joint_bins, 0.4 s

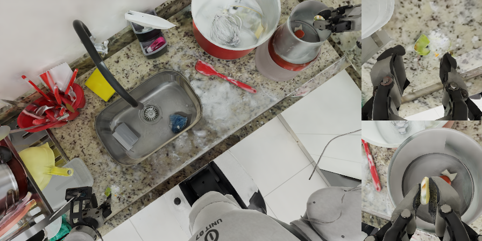R joints -39 11 50 -72 23 -38 65, 395 -605 393, 58 31 -75, 25 -95 -19, 8. L joints 23 4 -15 -135 5 14 -55, 312 303 249, 32 -15 -94, -44 -90 0, 42. Camera 355 -72 937, 5 -3 -100, -56 -83 0

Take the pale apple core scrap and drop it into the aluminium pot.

128 128 124 131 124 123 121 4 128 127 128 128 130 132 127 86
